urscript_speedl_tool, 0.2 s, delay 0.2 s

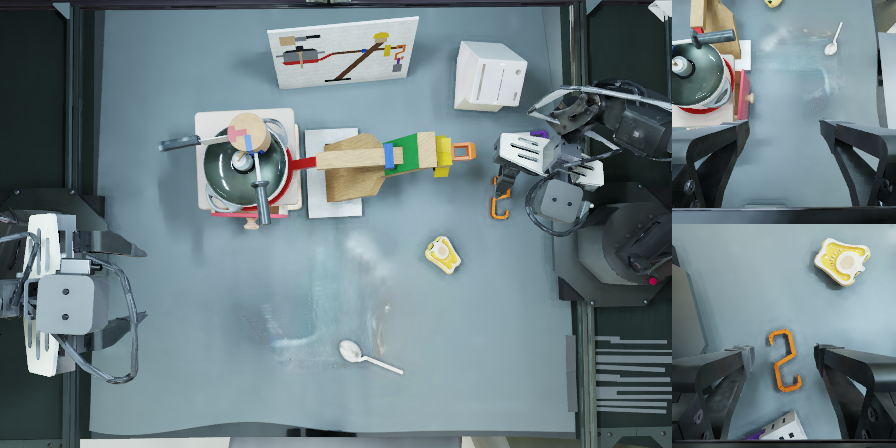R 294 774 79, -16 87 -47, -96 -2 28, 48. L -217 563 -42, 58 82 0, 1 -1 -100, 60. Camera 848, 1 100 5, 100 -1 0

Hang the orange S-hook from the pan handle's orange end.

speedl(in_tool([-0.007, 0.001, 0.036, 0.12, -0.12, -0.18]), a=5) # right
rq_move(57) # right
speedl(in_tool([0.000, 0.000, 0.000, 0.00, 0.00, 0.00]), a=5) # left
rq_move(0) # left
